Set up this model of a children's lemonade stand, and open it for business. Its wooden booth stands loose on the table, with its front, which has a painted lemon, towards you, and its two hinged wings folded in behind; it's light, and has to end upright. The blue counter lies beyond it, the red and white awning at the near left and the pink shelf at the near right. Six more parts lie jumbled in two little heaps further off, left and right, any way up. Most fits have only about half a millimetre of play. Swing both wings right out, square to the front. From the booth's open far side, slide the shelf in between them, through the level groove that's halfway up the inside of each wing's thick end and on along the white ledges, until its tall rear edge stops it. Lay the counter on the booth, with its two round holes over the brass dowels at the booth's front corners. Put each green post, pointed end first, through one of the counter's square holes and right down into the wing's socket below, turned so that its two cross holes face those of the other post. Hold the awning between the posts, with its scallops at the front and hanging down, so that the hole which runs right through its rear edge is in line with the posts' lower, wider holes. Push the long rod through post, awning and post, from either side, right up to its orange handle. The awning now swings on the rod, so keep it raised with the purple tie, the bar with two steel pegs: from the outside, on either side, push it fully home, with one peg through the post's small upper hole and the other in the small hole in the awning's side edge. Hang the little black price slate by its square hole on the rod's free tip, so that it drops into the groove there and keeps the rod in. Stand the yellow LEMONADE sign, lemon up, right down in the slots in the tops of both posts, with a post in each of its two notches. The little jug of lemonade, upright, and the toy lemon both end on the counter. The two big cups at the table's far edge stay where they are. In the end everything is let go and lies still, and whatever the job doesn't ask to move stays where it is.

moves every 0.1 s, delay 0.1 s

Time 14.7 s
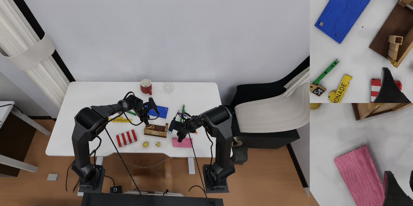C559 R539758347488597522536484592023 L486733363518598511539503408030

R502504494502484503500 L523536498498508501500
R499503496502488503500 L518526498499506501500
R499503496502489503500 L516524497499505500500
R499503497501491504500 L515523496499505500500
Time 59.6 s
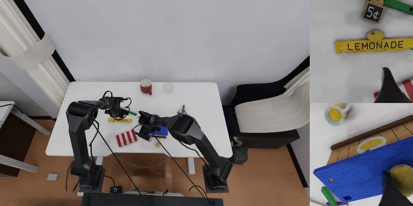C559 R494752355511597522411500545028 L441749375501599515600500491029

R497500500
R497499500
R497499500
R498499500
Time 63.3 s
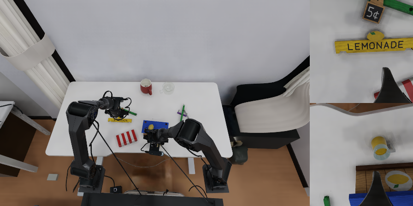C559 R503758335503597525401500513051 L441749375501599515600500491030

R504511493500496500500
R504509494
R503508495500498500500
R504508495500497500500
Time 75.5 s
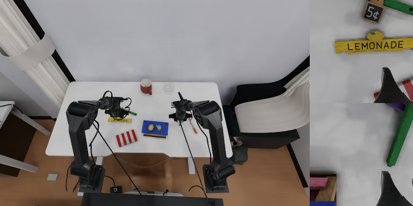C559 R542761370508599507599492493030 L441749375501599515600500491030

R503505504502510502500
R503505504502510502500
R505506505502511502500
R506507506501511502500
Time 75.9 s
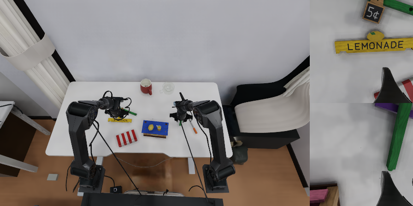C559 R542762371508599507598494484030 L441749375501599515600500491030

R505506505501510502500
R503504505501507502500
R500500506502504502500
R499499505502503502500
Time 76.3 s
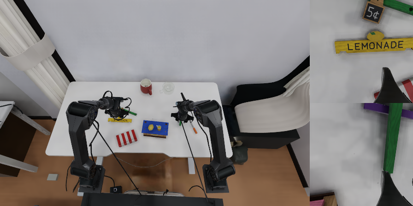C559 R544764371508600506597494477030 L441749375501599515600500491030

R498499505502502501500
R499499504
R499499503
R499499503
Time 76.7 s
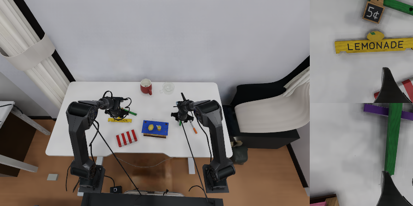C559 R544764372507599507597495475030 L441749375501599515600500491030

R499499502
R500499502
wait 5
R500514503
R501527506501499499500
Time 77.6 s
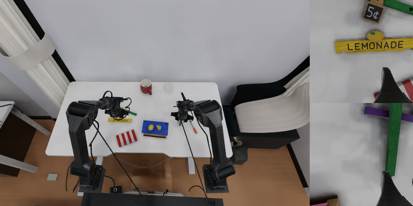C559 R544765373507599508597496475030 L441749375501599515600500491030

R502528505
R502522502
R502512502
R501507502
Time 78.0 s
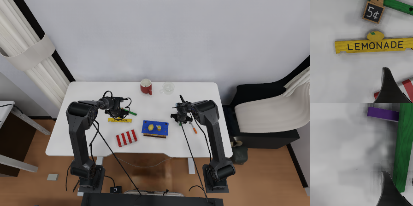C559 R544773374507599508597495475030 L441749375501599515600500491030

R501504501
R501502500
R501502499
R501501499
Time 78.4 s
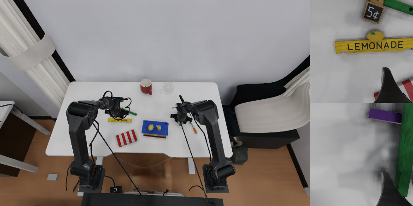C559 R544773374507599509597495475030 L441749375501599515600500491030

R501501499499500500470
R501501499499500500470
R501501499500500500485
R500501499500500500490
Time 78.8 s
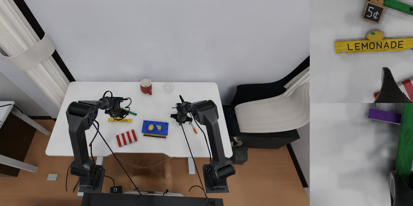C559 R544773374507599509597495475011 L441749375501599515600500491030

R500501499499500500490
R500500499499500500490
hold
hold
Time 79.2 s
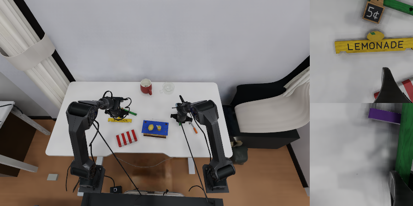C559 R544773374507599509597495475011 L441749375501599515600500491030

R500486497 L516486492499502497500
R500472495499499499490 L533473484498503493500
R495460492502494500490 L545461479497504490500
R490455490506488500490 L548458477497504488500
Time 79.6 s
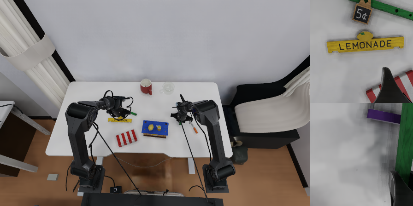C559 R544767374507599509597495476011 L449743372508598515599494489030

R487465488508485501490 L542462478497504489500
R486476488508484501490 L537466481497503490500
R486483491509484502490 L533470483498503491500
R485484492509484503490 L533470485498502492500
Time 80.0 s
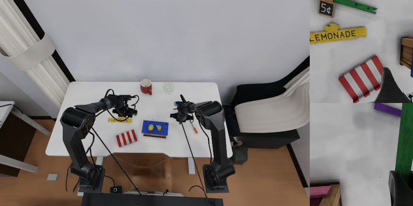C559 R541759370504598517599497490011 L462731366519597512597482486030

R485484492510484504490 L533470486498502492500
R484484492510484504490 L533469486498502491500
R484484492510484505490 L532469485498502491500
R483484492510484506490 L533469485498502491500
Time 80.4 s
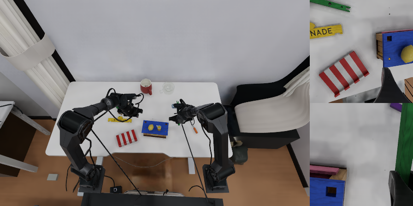C559 R537755367497597526600501506011 L472722362528595510595474483030

R483484491509485506490 L532469485498502492500
R483483491509485506490 L532469485498502492500
R483483490509485507490 L533468485498502491500
R483483490509485507490 L532469485498501491500
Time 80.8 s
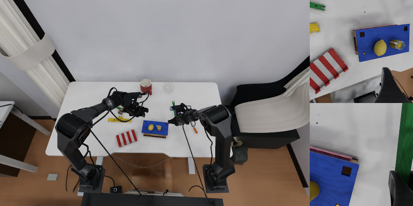C559 R533751364487593533598506520011 L483713357537593508592466480030

R482483490509485507490 L532468485498501491500
R481482489509485508490 L533468484498502491500
R481482489509485508490 L532468484498502491500
R479480486509484510490 L521478489499501494500
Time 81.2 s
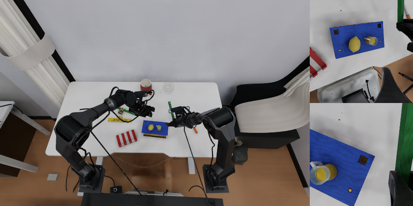C559 R529747360475589538593511535011 L494704353545589505588457479030

R478478484510483511490 L511487494499500497500
R475476482510482513490 L503494497
R474475481510481515490 L501495498
R473474480510481516490 L501496498
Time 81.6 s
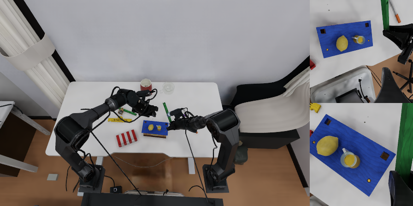C559 R521740354455580540582519554011 L496702352547588505587455479030

R474473480509481517490 L501496498
R474473479508482517490 L501497498
R474474478507482518490 L501497499
R476475479506483517490
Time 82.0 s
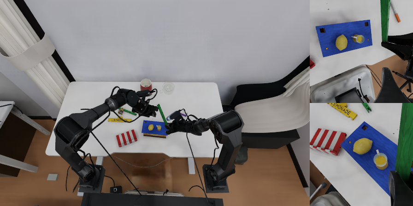C559 R514734349437569537568526568011 L496701351547588505587455479030

R479477481505485515490
R483482483503487513490
R489488487502491509490
R491491489501493507490
